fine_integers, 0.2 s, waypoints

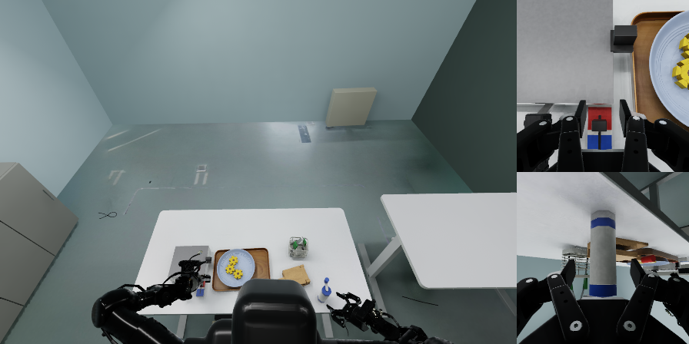R 238 -320 90, 62 56 -55, -67 74 0, 72. L 344 304 89, 46 1 -89, 2 -100 -1, 39. Camera -54 -2 1239, 69 1 -72, 0 -100 -2
23801,-32040,9050,-7896,20304,4250,7209,34447,30395,8878,-30436,-288,-7379,3944

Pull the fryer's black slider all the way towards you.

23502,-32077,8817,-7826,20388,4274,7318,33620,30452,9008,-30455,-301,-7611,3846
